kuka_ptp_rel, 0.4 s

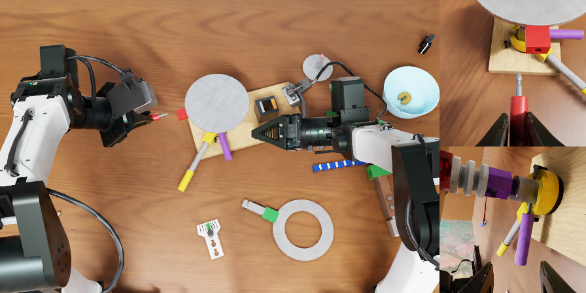R joints 10 114 54 3 -67 18, 349 -41 80, 7 94 -33, 27 -34 -90, 31. L joints 7 101 69 -47 44 72, 362 181 130, 24 -66 -71, -94 -33 -1, 13. Camera 35 35 898, 33 1 -94, 1 -100 0

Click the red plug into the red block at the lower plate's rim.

R: GRIP(29.6)
L: PTP_REL {A1 -0.09, A2 -0.08, A3 -0.06, A4 0.12, A5 0.07, A6 -0.11}
L: GRIP(0.0)
